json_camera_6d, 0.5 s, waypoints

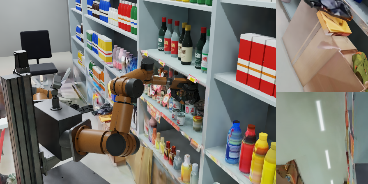R 313 68 1965, 8 99 -13, -89 13 44, 35, tips -93 -75 148, -112 -131 142, -67 -125 146, -38 -90 42, -19 -109 34. L -474 234 2779, 58 38 72, 45 -89 10, 151, tips -95 46 167, -184 208 115, -160 232 111, -37 91 43, -19 109 35. Base. Head -30 19. Camera 893, 0 -94 -34
{"right": {"position": [0.313, 0.068, 1.965], "rotation": [-0.456, -0.082, -0.886, -0.886, 0.131, 0.444], "gripper": 0.035, "thumb": [-0.093, -0.075, 0.148], "index": [-0.112, -0.131, 0.142], "middle": [-0.067, -0.125, 0.146], "ring": [-0.038, -0.090, 0.042], "little": [-0.019, -0.109, 0.034]}, "left": {"position": [-0.474, 0.234, 2.779], "rotation": [-0.676, -0.266, 0.687, 0.451, -0.887, 0.100], "gripper": 0.151, "thumb": [-0.095, 0.046, 0.167], "index": [-0.184, 0.208, 0.115], "middle": [-0.160, 0.232, 0.111], "ring": [-0.037, 0.091, 0.043], "little": [-0.019, 0.109, 0.035]}, "base": [0.000, 0.000, 0.000], "head": [-0.520, 0.331]}

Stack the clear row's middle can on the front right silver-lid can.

{"right": {"position": [0.297, 0.066, 1.967], "rotation": [-0.353, -0.067, -0.933, -0.925, 0.172, 0.338], "gripper": 0.033, "thumb": [-0.093, -0.075, 0.148], "index": [-0.113, -0.132, 0.142], "middle": [-0.067, -0.125, 0.146], "ring": [-0.038, -0.091, 0.042], "little": [-0.019, -0.109, 0.034]}, "left": {"position": [-0.474, 0.234, 2.779], "rotation": [-0.676, -0.266, 0.687, 0.451, -0.887, 0.100], "gripper": 0.151, "thumb": [-0.094, 0.046, 0.167], "index": [-0.183, 0.207, 0.116], "middle": [-0.159, 0.232, 0.112], "ring": [-0.037, 0.091, 0.042], "little": [-0.019, 0.109, 0.034]}, "base": [0.000, 0.000, 0.000], "head": [-0.517, 0.330]}
